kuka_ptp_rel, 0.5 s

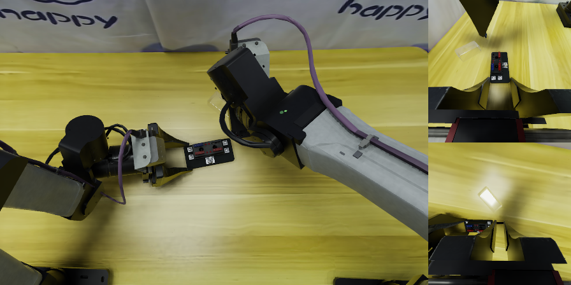R joints 43 109 75 -28 14 28, 329 -33 64, 49 14 -86, 22 -98 -4, 18. L joints -19 113 20 67 57 22, 256 80 18, 19 -95 -24, -98 -20 0, 50. Camera 143 11 629, 23 2 -97, 3 -100 -1

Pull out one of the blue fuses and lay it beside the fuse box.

R: PTP_REL {A1 -1.27, A2 2.53, A3 1.70, A4 -5.30, A5 -2.91, A6 -0.33}
R: GRIP(4.1)
L: PTP_REL {A1 -0.29, A2 -0.14, A3 -0.15, A4 0.04, A5 -0.30, A6 -0.08}
L: GRIP(34.8)
